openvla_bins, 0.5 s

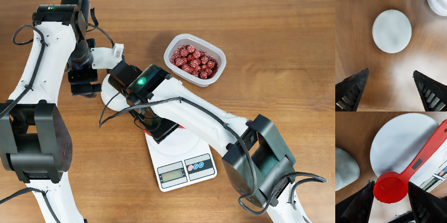R -34 36 870, 0 34 94, 66 70 -26, 57. L -197 -84 868, 0 35 94, 18 92 -35, 94. Camera 897, -1 -34 -94

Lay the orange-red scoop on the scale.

129 132 136 125 132 127 143 128 128 128 128 128 128 255
